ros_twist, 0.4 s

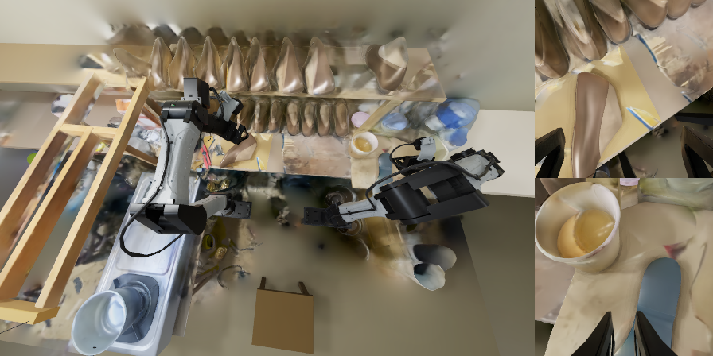R 243 -469 138, 62 21 -76, 19 -97 -12, 18. L 275 179 231, 43 -39 -82, -50 -85 14, 89. Camera -63 12 718, 30 7 -95, 10 -99 -4

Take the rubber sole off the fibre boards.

right_twist: {linear: {x: 0.024, y: -0.058, z: -0.037}, angular: {x: -0.20, y: 0.13, z: -0.35}}
right_gripper: {position: 0.088}
left_twist: {linear: {x: 0.001, y: 0.000, z: 0.000}, angular: {x: 0.00, y: 0.00, z: 0.01}}
left_gripper: {position: 0.088}
